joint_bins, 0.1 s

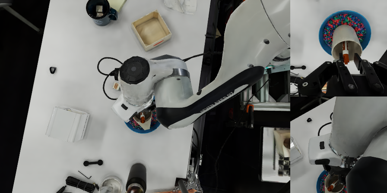R joints 12 15 12 -122 18 140 -85, 526 271 177, -4 26 -96, -100 -9 1, 30. Camera 511 274 981, 0 -7 -100, -100 -3 0

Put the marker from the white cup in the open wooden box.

128 133 129 129 128 133 128 87
